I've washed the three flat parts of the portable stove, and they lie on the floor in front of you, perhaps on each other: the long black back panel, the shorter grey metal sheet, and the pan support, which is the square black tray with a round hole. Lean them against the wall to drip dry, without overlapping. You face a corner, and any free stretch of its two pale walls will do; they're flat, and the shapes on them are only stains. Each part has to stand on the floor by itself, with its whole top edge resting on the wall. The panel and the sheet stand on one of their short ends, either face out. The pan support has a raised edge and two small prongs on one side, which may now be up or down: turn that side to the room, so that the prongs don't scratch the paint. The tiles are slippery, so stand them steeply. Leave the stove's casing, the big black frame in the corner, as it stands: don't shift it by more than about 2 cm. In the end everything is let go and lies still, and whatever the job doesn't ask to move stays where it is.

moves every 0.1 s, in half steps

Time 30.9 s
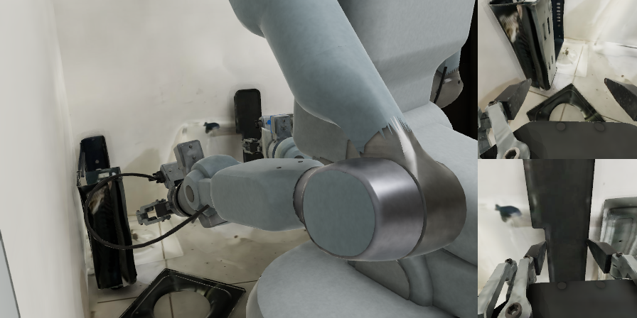C526 R508643582470523592595500531061e610586526 L459640472457558569585499553102e536564348

R503510516504502500500
R497508514
R495506514504502502500e499516472
R495502516e502518468
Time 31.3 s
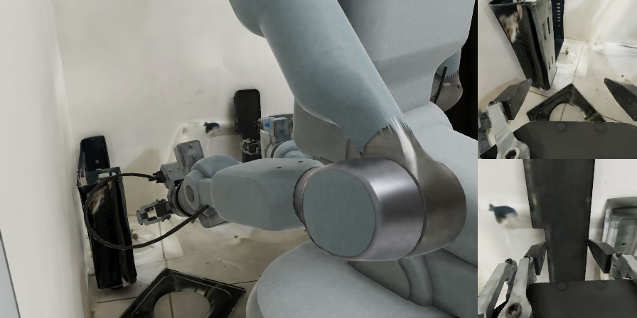C526 R507645584470521593595501530061e610588524 L459640472457558569585499553102e536564348

R506510506
R506504504
hold
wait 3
R500506502
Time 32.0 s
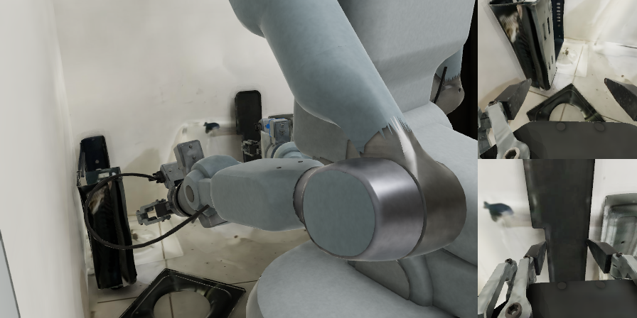C526 R508646585471521593595500530061e610589521 L459640472457558569585499553102e536564348

R500510504502500500500
R500512504
R498512502e499512478
R498510500e501512474
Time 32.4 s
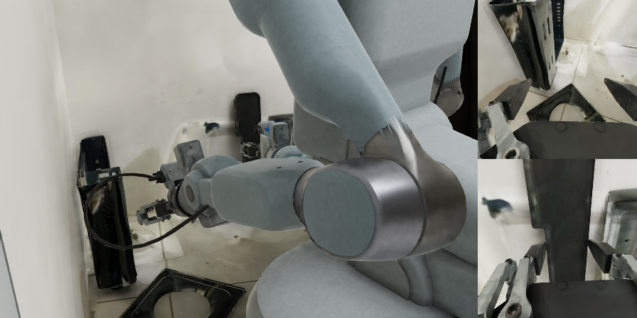C526 R507647586470519594595500530061e609590519 L459640472457558569585499553102e536564348

R504514498
R500500500
R500500500500500500500
hold
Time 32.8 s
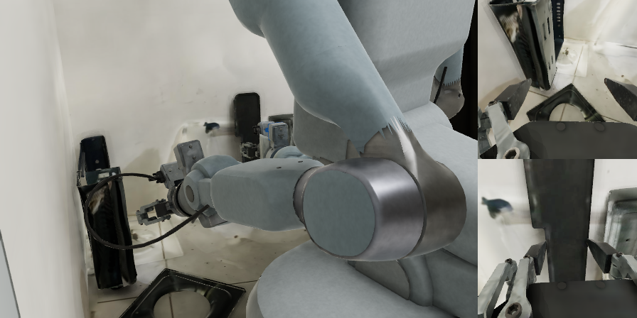C526 R507647586471519594595501530061e609591518 L459640472457558569585499553102e536564348

hold
hold
hold
R500500500500500500517 L512520493492512500466
